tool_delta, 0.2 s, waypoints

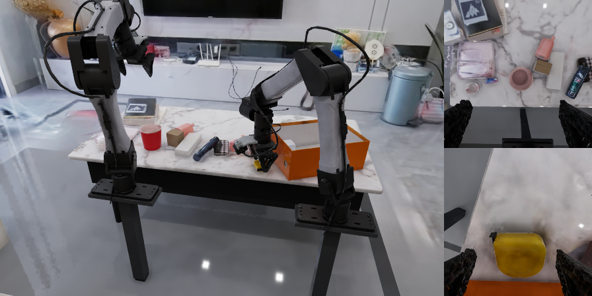R 134 577 928, 1 100 -1, -24 1 97, 84. L -291 297 1063, 8 90 43, 98 1 -20, 94. Camera 602, 0 49 87, 100 0 0

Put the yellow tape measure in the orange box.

R499503503499501499458 L500500500
